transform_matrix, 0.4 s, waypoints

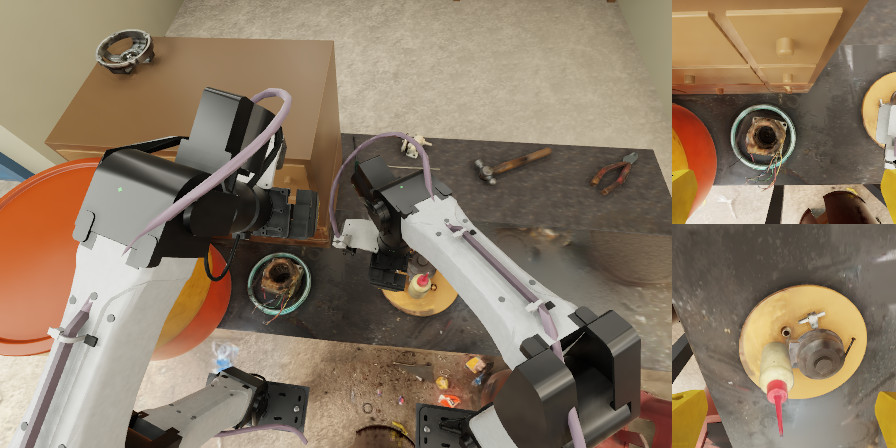R 286 -33 202, 8 -2 -100, 99 -10 8, 85. L 272 161 384, 47 2 -88, 1 -100 -2, 94. Camera 56 9 795, 44 11 -89, 13 -99 -6
right matrix: 0.102 0.992 0.075 0.286 0.995 -0.101 -0.019 -0.033 -0.011 0.077 -0.997 0.202; gripper: 0.085
left matrix: 0.884 0.006 0.468 0.272 -0.004 -1.000 0.020 0.161 0.468 -0.019 -0.883 0.384; gripper: 0.094

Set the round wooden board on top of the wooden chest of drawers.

right matrix: -0.264 0.965 0.013 0.288 0.953 0.263 -0.154 0.001 -0.152 -0.028 -0.988 0.081; gripper: 0.084
